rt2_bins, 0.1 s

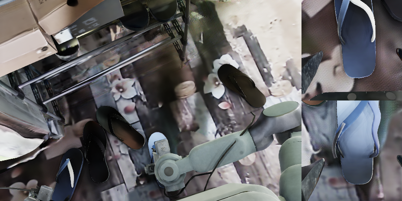R 183 -6 100, 9 0 -100, -5 -100 0, 101. L 211 411 100, 35 -25 -90, -58 -81 0, 101. Camera 159 53 1339, 22 -7 -97, -31 -95 0

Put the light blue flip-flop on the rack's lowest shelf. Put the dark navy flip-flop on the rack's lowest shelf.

0 127 129 127 128 128 128 0 128 128 127 128 128 128 0
